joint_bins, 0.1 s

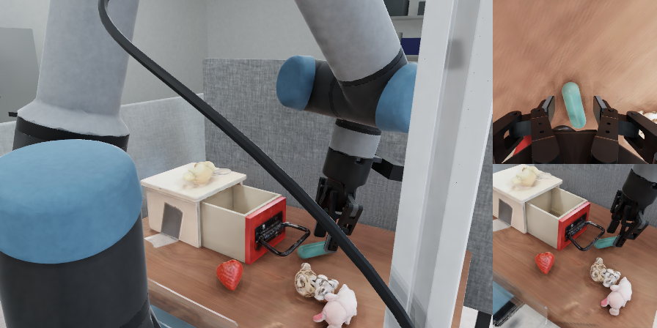R joints -211 -75 128 -131 -86 17, 416 -72 38, -14 16 -98, -74 -67 0, 47. Camera -158 -280 354, 80 52 -30, 55 -84 0

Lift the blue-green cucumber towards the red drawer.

128 128 128 127 128 128 129
